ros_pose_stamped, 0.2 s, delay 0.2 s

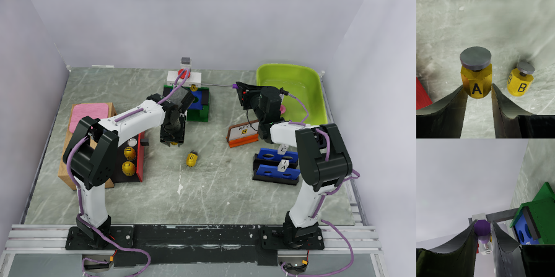R 500 -149 179, 96 20 -21, -22 1 -98, 16. L 319 88 72, 27 -3 -96, -8 -100 1, 30. Camera -178 0 946, 51 -3 -86, -1 -100 4
right_pose: {position: {x: 0.5004, y: -0.1486, z: 0.1792}, orientation: {x: -0.590, y: 0.509, z: -0.383, w: 0.497}}
right_gripper: {position: 0.0160}
left_pose: {position: {x: 0.3185, y: 0.0876, z: 0.0721}, orientation: {x: 0.990, y: -0.037, z: 0.139, w: 0.010}}
left_gripper: {position: 0.0299}

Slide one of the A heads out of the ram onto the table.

right_gripper: {position: 0.0091}
left_pose: {position: {x: 0.3036, y: 0.0942, z: 0.0375}, orientation: {x: 0.998, y: -0.034, z: 0.049, w: -0.001}}
left_gripper: {position: 0.0000}
